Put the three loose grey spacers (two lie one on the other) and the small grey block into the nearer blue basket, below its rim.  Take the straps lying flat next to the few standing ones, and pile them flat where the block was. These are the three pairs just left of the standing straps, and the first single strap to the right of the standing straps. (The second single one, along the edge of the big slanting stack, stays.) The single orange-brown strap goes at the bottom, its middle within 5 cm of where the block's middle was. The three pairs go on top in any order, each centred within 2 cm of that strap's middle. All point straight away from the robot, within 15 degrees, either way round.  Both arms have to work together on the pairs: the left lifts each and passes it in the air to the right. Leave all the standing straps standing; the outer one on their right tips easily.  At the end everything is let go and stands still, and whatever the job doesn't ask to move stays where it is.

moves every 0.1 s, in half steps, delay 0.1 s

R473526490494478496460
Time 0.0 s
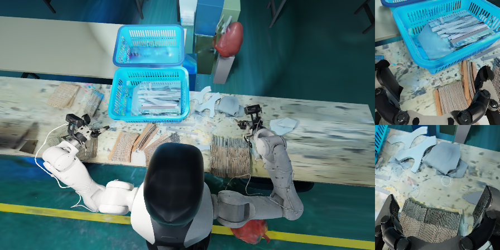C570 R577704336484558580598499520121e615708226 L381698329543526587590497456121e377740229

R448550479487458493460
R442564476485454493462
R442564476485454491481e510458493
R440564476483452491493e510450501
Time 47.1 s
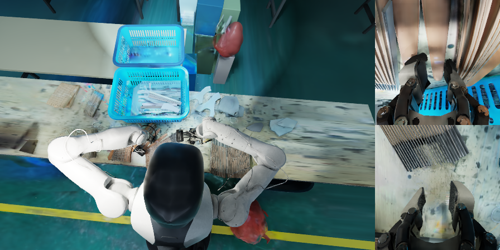C570 R497749315448585500495497600038e594685275 L437768325515597520418501557024e373660277

L498500500500500500484
L498500500500498500484
L498500500500498500491
L498500500500500500492
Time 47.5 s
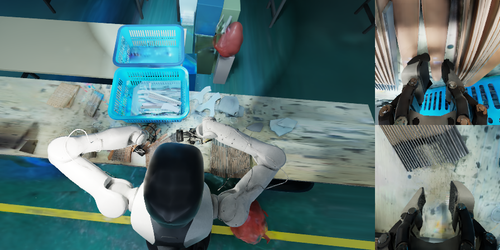C570 R497749315448585500495497600038e594685275 L437768325515597520418501557017e373660277

L500500500500500500492
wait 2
L502474496
L502448494
L528424496502516498490
L552412494502534498490
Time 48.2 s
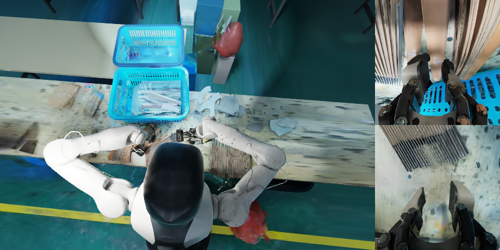C570 R497749315448585500495497600038e594685275 L437762323515597519419502558017e372657275

L554438496504540500490e530452498
L546470497504540500490e535460508
L539488489500538502490
L543490489500538500490
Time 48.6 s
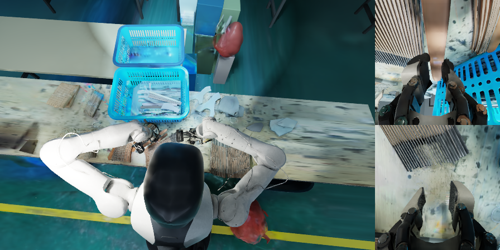C570 R497749315448585500495497600038e594685275 L448751321521597514438502579017e377650274

L551490488502538500490
L555492486502538500490e548474523
L559492484500540500490e556470522
L553492486500540502490
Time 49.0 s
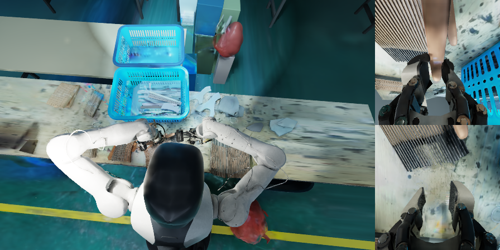C570 R497749315448585500495497600038e594685275 L459750318525597508463502593017e384646278

L555492488502540502490
L557494486502540500490
L536496492500522500490
L512498499e518488501
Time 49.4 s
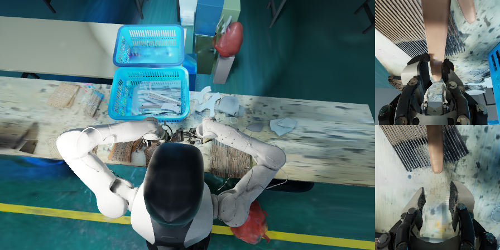C570 R497749315448585500495497600038e594685275 L469748315525597502489501599017e393643282

Le510488497
hold
hold
hold
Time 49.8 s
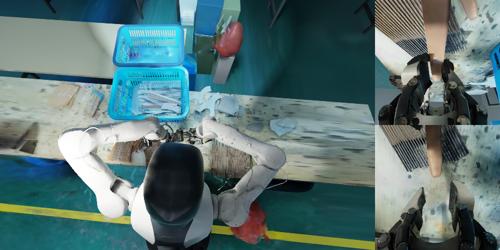C570 R497749315448585500495497600038e594685276 L470748315525597501490501600017e395642283

R482502497
R464504494
R457506493
R464504494
R470502498
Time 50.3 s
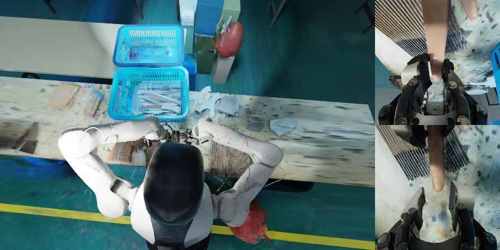C570 R491750314448585500495497600038e591685279 L470748315525597501490501600017e395642283

R472502498
R484500499500502500468
R494500500500500500468
R498500500500500500481
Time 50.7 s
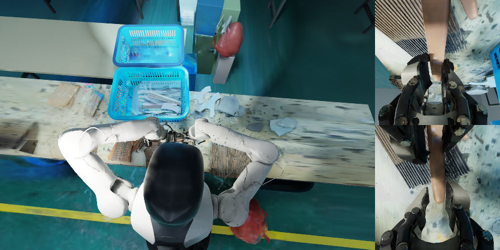C570 R487750314448585500495497600021e588685281 L470748315525597501490501600017e395642283

R496498500500500500491
R496498500500500500491
R498498500500500500491
hold
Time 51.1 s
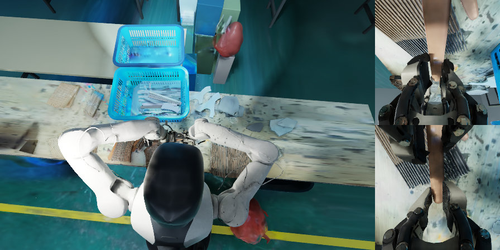C570 R487750314448586500495497600016e588685281 L470748315525597501490501600017e395642283

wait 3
L500500500500500498518
L500500500500500498518
L500502498500500500513
hold
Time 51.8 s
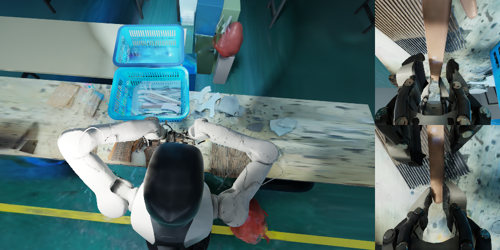C570 R486750314448585500495497600016e588685281 L470748315526597502490501599032e395642283

L498502496
hold
hold
L466486496
